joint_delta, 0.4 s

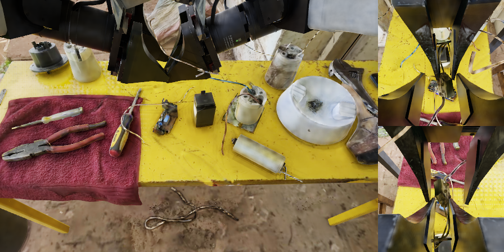R joints 28 112 88 -24 -58 -41, 355 28 166, -8 92 -39, 100 8 -1, 18. L joints -19 102 78 -21 60 43, 362 41 176, 4 -93 -36, -100 -4 -2, 46. Camera 37 17 479, 54 -5 -84, -5 -100 3

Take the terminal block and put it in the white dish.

R445444428510493488482 L579453516339526600499
